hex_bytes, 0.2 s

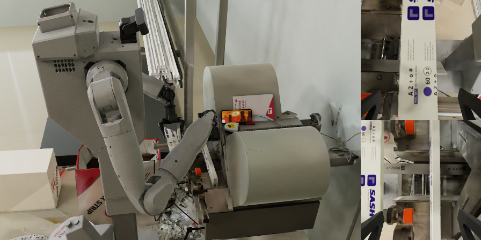R 110 1149 1505, -7 89 45, 99 0 15, 84. L -40 1236 1665, 10 79 -61, -99 -1 -16, 87. Camera 1340, 0 56 83, 100 0 0

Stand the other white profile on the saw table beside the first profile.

8067F57FB80C8027FF0D180080080080080080004C
